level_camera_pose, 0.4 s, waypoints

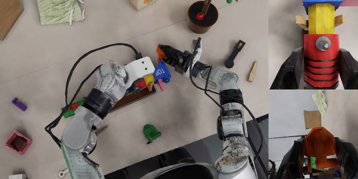R 85 851 383, -85 8 52, 5 100 -8, 39. L 7 854 283, 37 91 16, 40 0 -92, 41. Camera 940, 0 96 30, 100 0 0
R521713346415508552505600492039 L502713321537591516540500408041

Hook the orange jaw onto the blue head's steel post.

R521712346416507553504600494000 L502713321537591516540500408000
